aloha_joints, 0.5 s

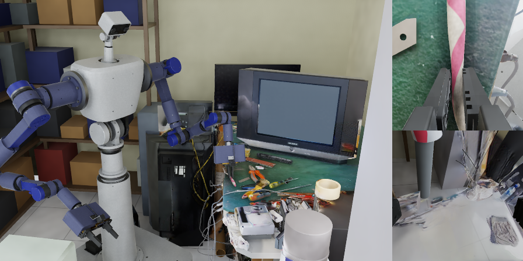R joints -127 67 108 -137 24 34 -11, 397 -417 53, 89 3 -46, 16 -95 26, 82. L joints 61 91 -72 -98 -15 102 19, 456 313 20, 25 -23 -94, -68 -73 0, 8. Base. Camera 1308 -1141 864, -55 76 -34, 81 59 0
[1.056, 1.581, -1.253, -1.711, -0.269, 1.782, 0.336, 0.10, -2.214, 1.167, 1.884, -2.387, 0.411, 0.593, -0.186, 1.00, 0.000, 0.000, 0.000]

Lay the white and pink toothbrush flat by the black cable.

[1.049, 1.581, -1.253, -1.724, -0.269, 1.807, 0.332, 0.00, -2.214, 1.167, 1.884, -2.387, 0.411, 0.593, -0.186, 1.00, 0.000, 0.000, 0.000]
